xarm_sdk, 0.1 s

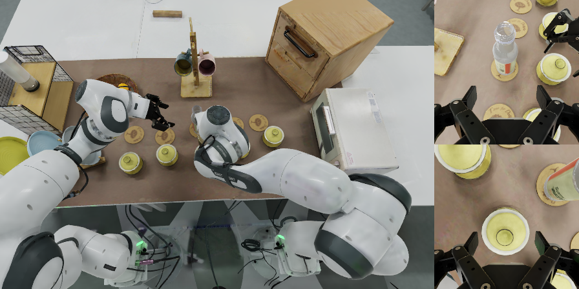R 378 15 96, 8 17 -98, 88 -48 -1, 88. L 484 141 202, 18 -58 -79, -95 -30 0, 87. Camera 12 -26 1025, 38 -2 -92, -4 -100 0
right.set_servo_cartesian([378.1, 15.4, 96.3, -179.4, -11.2, 61.2])
right.set_gripper_position(850)
left.set_servo_cartesian([484.1, 141.1, 201.5, 179.7, -37.6, -72.5])
left.set_gripper_position(845)

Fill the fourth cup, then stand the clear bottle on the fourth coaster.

right.set_servo_cartesian([405.6, 3.5, 135.6, -180.1, -17.8, 65.9])
left.set_gripper_position(850)
